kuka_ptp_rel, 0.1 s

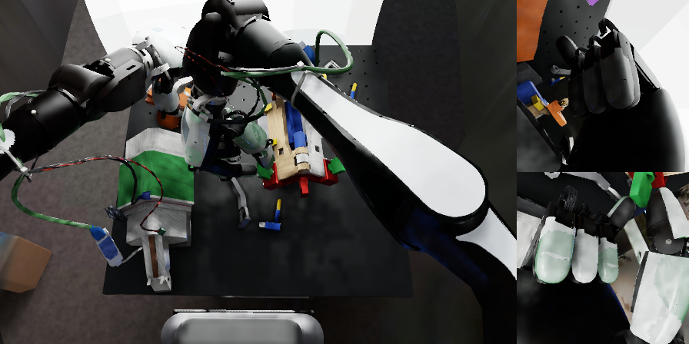R joints -4 -124 127 29 -87 -123, 406 20 102, -60 -58 -55, 11 -74 67, 14, tips 40 91 67, 43 55 74, 23 76 1, 39 72 -12, 53 71 -25. L joints 19 -71 87 -10 5 72, 561 155 67, -19 -45 -87, 91 -41 1, 49, tips 32 -110 78, 36 -38 86, 15 -76 10, 30 -76 -4, 44 -76 -15. Camera 144 0 700, 39 3 -92, 2 -100 -3

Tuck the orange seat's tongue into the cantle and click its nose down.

R: PTP_REL {A1 0.29, A2 -0.09, A3 -0.05, A4 -0.02, A5 -0.22, A6 0.29}
R: GRIP(20.3)
L: PTP_REL {A1 0.01, A2 -0.03, A3 0.08, A4 -1.40, A5 0.01, A6 1.37}
L: GRIP(45.6)
